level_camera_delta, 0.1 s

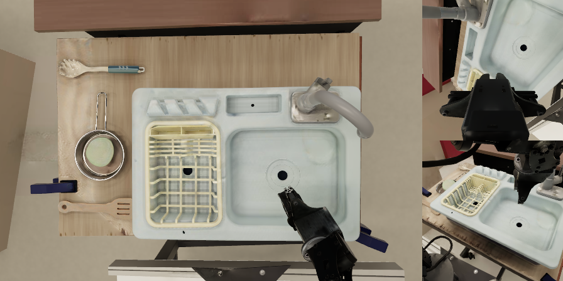R 71 592 -104, -25 83 49, 33 55 -77, 11. Camera 788, -7 100 -3, 100 7 0

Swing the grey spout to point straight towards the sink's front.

R538492510505499503499
